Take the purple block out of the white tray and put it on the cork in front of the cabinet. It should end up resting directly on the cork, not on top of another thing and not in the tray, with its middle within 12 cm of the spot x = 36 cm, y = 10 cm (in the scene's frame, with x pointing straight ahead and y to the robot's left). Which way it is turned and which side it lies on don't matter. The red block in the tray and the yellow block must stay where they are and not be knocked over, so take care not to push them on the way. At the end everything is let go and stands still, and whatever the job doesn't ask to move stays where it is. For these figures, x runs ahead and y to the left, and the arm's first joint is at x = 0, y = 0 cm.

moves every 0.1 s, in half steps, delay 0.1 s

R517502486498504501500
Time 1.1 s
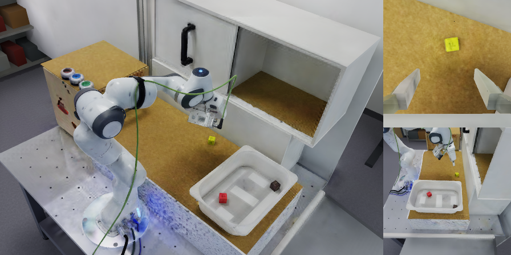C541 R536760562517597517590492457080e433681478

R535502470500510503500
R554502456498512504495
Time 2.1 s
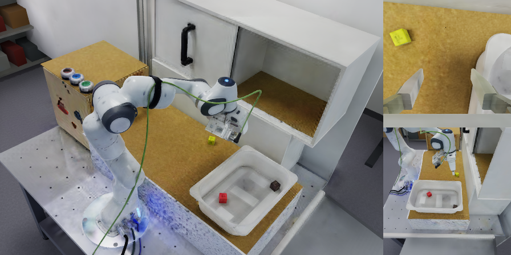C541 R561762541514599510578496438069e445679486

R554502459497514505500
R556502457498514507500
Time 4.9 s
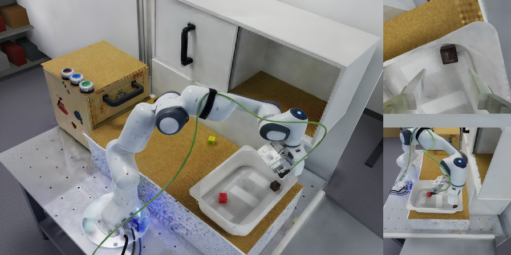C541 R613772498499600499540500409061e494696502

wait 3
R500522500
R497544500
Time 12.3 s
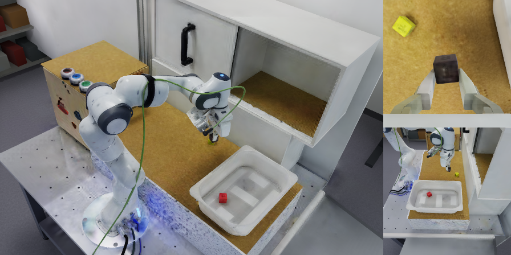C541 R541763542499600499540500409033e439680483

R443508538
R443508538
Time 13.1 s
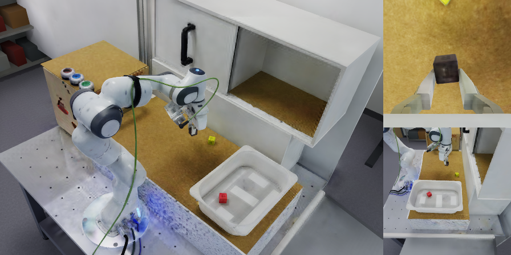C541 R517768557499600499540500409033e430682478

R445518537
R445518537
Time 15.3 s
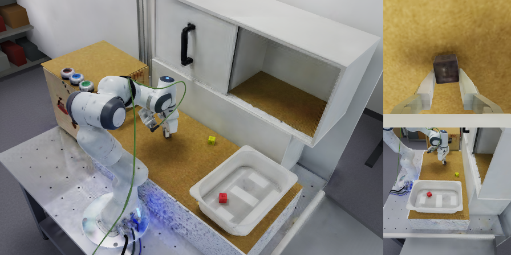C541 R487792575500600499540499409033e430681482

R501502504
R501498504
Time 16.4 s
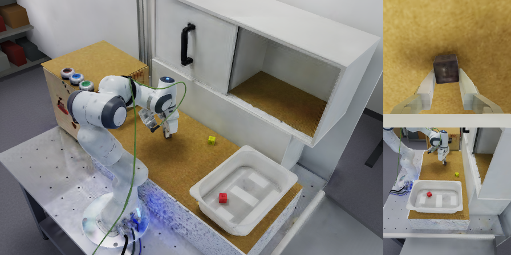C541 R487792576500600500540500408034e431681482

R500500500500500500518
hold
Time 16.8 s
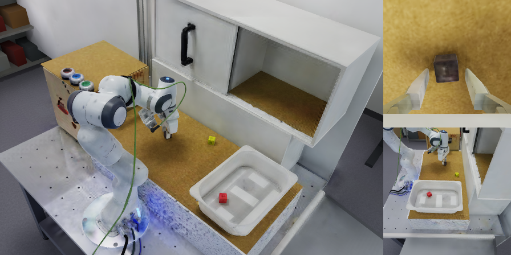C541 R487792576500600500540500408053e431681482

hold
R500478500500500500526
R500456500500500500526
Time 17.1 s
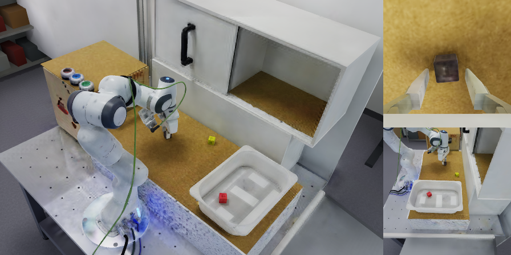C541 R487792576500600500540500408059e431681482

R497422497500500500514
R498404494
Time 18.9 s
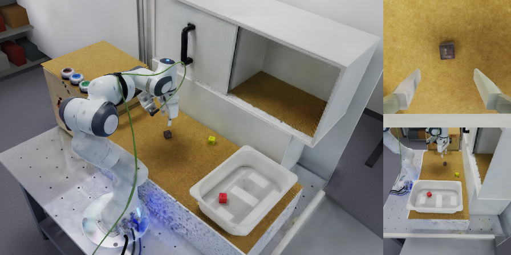C541 R487769576500600500540500408079e425683475

hold
hold
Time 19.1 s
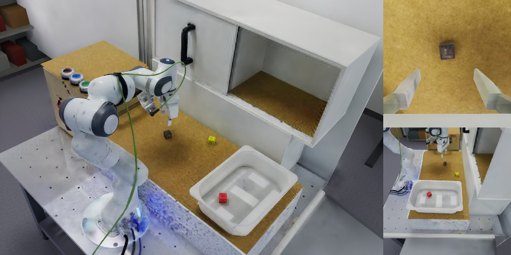C541 R487769576500600500540500408079e425683475

done
